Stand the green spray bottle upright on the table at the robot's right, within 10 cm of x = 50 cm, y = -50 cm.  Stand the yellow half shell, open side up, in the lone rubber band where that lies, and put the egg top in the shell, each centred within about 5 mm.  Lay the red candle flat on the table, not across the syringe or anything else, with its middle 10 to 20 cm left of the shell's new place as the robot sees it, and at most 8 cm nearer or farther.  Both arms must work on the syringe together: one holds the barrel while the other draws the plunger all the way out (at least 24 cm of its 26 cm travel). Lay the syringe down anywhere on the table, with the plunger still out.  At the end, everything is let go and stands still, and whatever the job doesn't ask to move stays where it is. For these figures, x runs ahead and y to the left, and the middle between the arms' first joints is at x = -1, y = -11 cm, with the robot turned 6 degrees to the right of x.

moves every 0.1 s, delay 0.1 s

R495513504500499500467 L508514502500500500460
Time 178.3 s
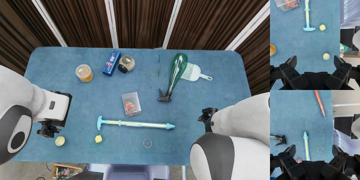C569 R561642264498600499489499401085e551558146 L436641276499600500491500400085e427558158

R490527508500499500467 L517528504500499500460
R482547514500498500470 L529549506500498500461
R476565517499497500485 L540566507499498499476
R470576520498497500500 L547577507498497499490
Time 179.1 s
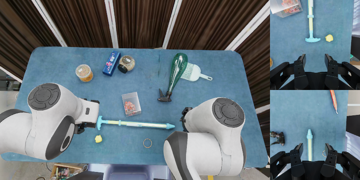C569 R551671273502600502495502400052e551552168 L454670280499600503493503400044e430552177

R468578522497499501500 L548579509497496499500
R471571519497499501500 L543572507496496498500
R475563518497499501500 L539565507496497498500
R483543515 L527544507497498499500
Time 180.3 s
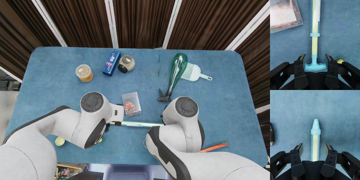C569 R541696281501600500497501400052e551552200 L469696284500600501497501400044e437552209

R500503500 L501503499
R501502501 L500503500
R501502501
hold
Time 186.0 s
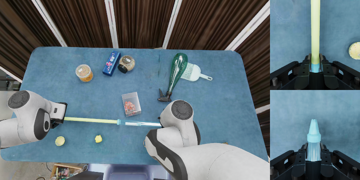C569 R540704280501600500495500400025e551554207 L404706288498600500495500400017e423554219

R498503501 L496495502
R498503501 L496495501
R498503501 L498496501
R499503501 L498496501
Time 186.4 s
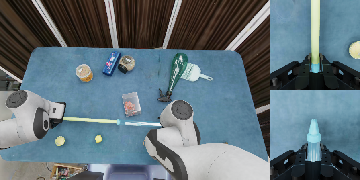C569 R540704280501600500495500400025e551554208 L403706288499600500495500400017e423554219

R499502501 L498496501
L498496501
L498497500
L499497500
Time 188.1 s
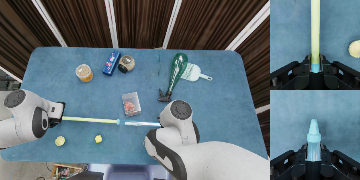C569 R540705280501600499495500400025e551555210 L403705288500600500495500400017e423554219

R500516502 L500519502
R500516503 L499521504
R499514504 L499522505
R499509504501500501521 L499520505500501500524
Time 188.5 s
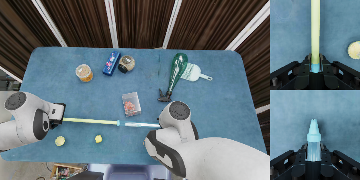C569 R540710279501600498495498400025e551556213 L403707287500600501495501400017e423554220

R500505504501500501521 L499517506500501500524
R500501505502500501521 L499514506500501500524
R499498506503500501512 L501513505499501500515
R496481507503500501500 L505498503498502500500
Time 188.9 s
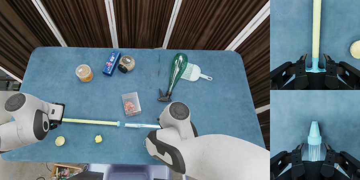C569 R541712278501600497495497400046e552557215 L401708287499600502497502400039e422555221

R495464507503499501500 L507483503498503499500
R500446512503495500530 L507470499497497500500
R504430515504492500530 L508459494497490500500
R515433526505483499528 L507463486497479502530
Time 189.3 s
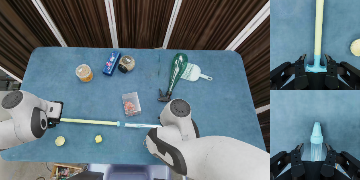C569 R542704281503600497499497400061e552555210 L401703289500600501501501400041e423554216

R525443535506475498515 L506471479496471503530
R535458544506467497500 L504486473496465504528
R543470551505462496500 L503498469495462504516
R546477556504459495500 L502506467495461504505
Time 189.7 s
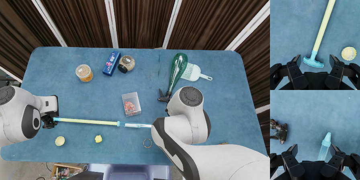C569 R551689292506600504529502404076e553552202 L401694286499600500535501406070e425551207

R545480559504458495500 L503509467494460504500
R543482562504457494500 L504509467494460504500
R542484564504457494500 L505507467494460504500
R538485562504459494500 L505506465495460505500
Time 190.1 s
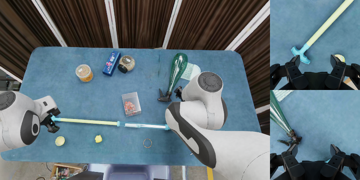C569 R567683308509599511567502426076e556554206 L400697279498600495572498430070e425551205

R536485560504461495500 L506505462495460505500
R529487553504467496500 L509505455495463505500
R523488546504472497500 L511504450495466505500
R511492533503482499500 L512502451496473504500
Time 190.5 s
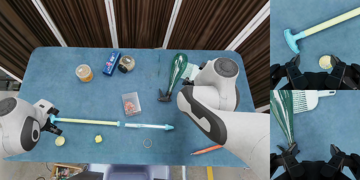C569 R579679322510598516589498455076e559556213 L401699269499600490594498465070e426550202

R500494522503490501500 L512501453496478504500
R492495514503496502500 L509499466497486504500
R489495510503498503500 L507498477498493503500
R489494508503498503500 L505498486498498503500
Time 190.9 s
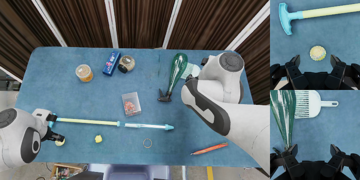C569 R582679325511598517593496462076e560557216 L403700261499599488598499483070e428550197

R490494508503499503500 L504498491
R492494507503499503500 L504499492
R496496505 L504500492
R499497502 L503500493
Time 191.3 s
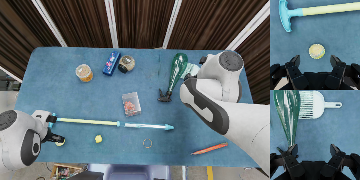C569 R579678327508598519593499464076e560557216 L404700259499599488599499484070e429550195

L502500494
L501499496
L500499498
hold
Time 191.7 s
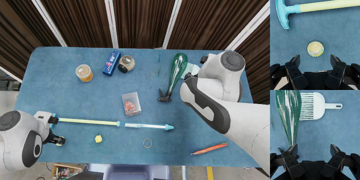C569 R579678327508598520593500464076e560557216 L404700258497599486599501483070e430550194

hold
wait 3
L500514503501500499500
L501527505
L501533505
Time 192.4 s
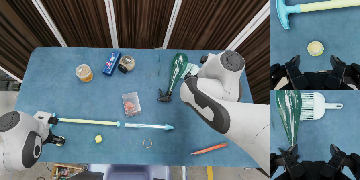C569 R579678327508598520593500464076e560557216 L404700258496599488599501483070e430550195

L502538503
L502538502
L501536503
L500528504
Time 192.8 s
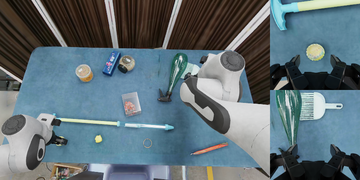C569 R579678327508598520593500464076e560557216 L405707257496599489599502483070e427550202

L500520506
L499514508
L498510509
L498509509
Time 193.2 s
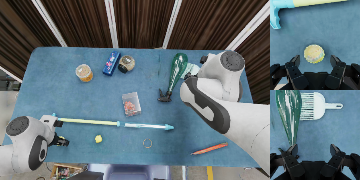C569 R579678327508598520593500464076e560557216 L405710256497599488599501483070e424551207

L499509508
L499510506500499499460
L500510502499499499460
L501509499499500499460
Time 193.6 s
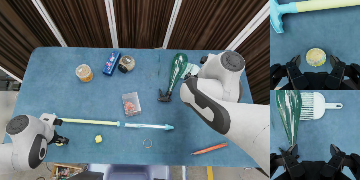C569 R579678327508598520593500464076e560557216 L404711259497599489599501484054e424551209

L501506498499500499460
L502502497499500500460e500500501
L502502496499500500460
L502485496499500500460
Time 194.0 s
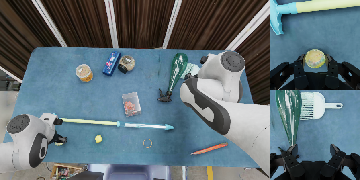C569 R579678327508598520593500464076e560557216 L404711259497599489599501484045e423552210

L502468496
L514453504
L526440513
L550447526
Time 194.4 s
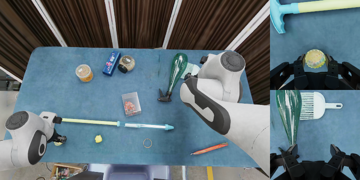C569 R579678327508598520593500464076e560557216 L405706261497599485599501485045e426551206

L570460534503502499490
L586475530
L594487523
L596493509
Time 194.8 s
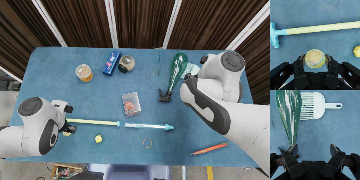C569 R579678327508598520593500464076e560557216 L426696272495599490599503483045e433550198

L596496498498499497490
L594498486498499497490
L592498478497499497490
L590497472497499498490
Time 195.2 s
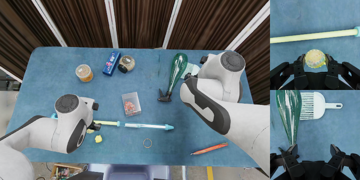C569 R579678327508598520593500464076e560557216 L454696272496599490598502483045e437550199

L589496469498499498490
L589496468498499498490
L589496468498499498490
L588496468497499498490
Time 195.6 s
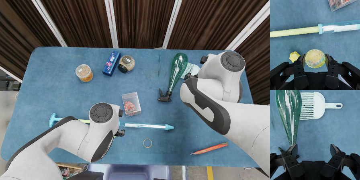C569 R579678327508598520593500464076e560557216 L481696265496599491598503482045e441551200

L588497468497498498490
L586499469496499498490
L584501470496499499490
L564513477496500501490
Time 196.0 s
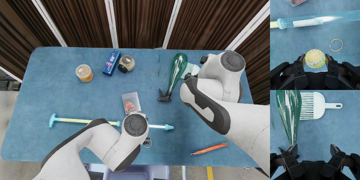C569 R579678327508598520593500464076e560557216 L508695256498600491599500484045e445553207

L545524483497500501490
L522523490497500501490
L508518494497500501490
L498509498
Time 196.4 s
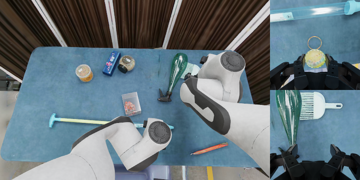C569 R579678327508598520593500464076e560557216 L520701252499599488599499484045e449556217

L495501500
L495496501
L495495500
L495495499
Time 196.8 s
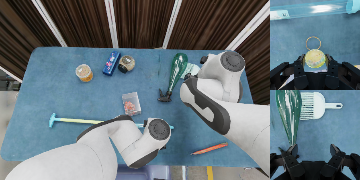C569 R579678327508598520593500464076e560557216 L521703252499599486599499485045e450557221

L494495499
L494494500
L494494500
L494496500
